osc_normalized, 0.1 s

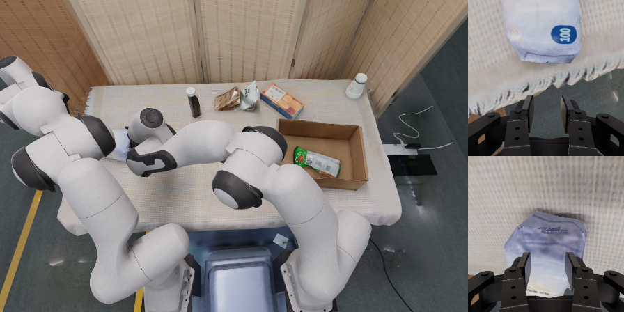R 493 405 134, 27 47 -84, -96 13 -23, 35. L 575 686 153, -3 -4 -100, -95 31 2, 28. Camera -106 22 1108, 47 -2 -88, -4 -100 0

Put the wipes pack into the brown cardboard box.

[-0.001, 0.000, -0.003, 0.000, 0.000, 0.000, 0.17, 0.000, 0.000, 0.000, 0.002, 0.005, -0.004, 0.33]
